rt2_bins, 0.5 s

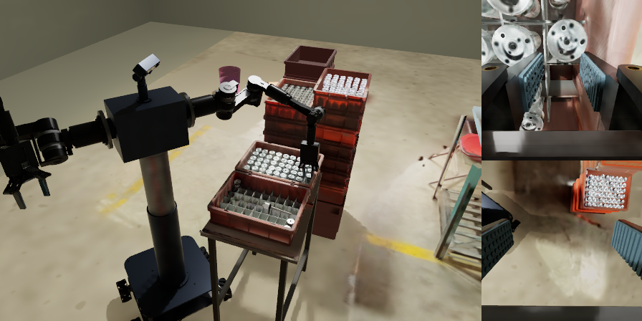R 354 -490 478, 32 2 -95, 61 -77 19, 84. L 310 748 98, 4 2 -100, 79 61 4, 35. Base. Head 45 42. Camera 1496 -356 1279, -72 41 -56, 50 87 0

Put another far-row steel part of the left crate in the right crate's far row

0 128 128 128 128 128 128 0 122 136 121 128 127 129 145 128 128 128 128 128
